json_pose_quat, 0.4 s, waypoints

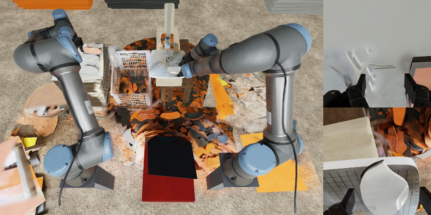R 623 -127 8, 7 49 -87, -99 17 1, 87. L 805 565 -11, -1 1 -100, 98 -22 -1, 57. Camera -171 -28 936, 49 1 -87, 0 -100 -2
{"right": {"position": [0.623, -0.127, 0.008], "rotation": [0.192, -0.622, 0.740, 0.169], "gripper": 0.087}, "left": {"position": [0.805, 0.565, -0.011], "rotation": [0.005, -0.781, -0.624, 0.000], "gripper": 0.057}}

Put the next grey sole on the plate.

{"right": {"position": [0.612, -0.171, 0.062], "rotation": [0.195, -0.624, 0.738, 0.167]}, "left": {"position": [0.806, 0.568, -0.037], "rotation": [0.004, -0.782, -0.623, 0.000]}}
